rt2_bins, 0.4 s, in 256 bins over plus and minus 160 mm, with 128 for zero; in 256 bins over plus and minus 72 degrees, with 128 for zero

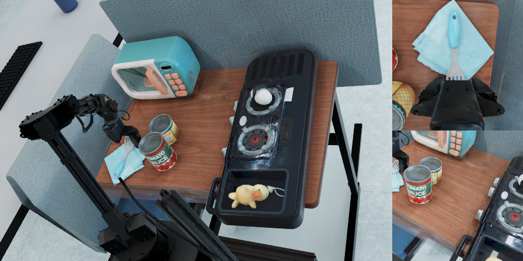R 276 218 29, -1 15 -99, -7 99 15, 50. Camera -172 -512 743, 48 52 -71, 34 -85 -40

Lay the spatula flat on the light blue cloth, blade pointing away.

0 127 121 154 125 127 128 1
